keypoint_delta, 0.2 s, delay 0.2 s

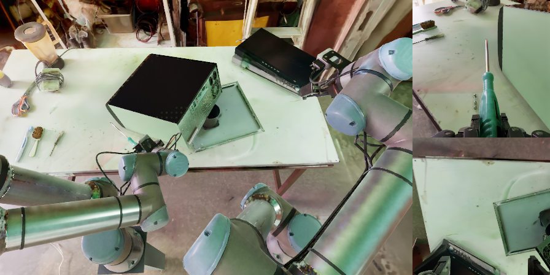R 349 583 492, -5 88 46, -100 -2 -6, 87. L -250 880 449, -55 67 49, 66 0 75, 25. Camera 995, 1 86 50, 100 -1 0

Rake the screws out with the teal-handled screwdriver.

L474528531480504473515504510
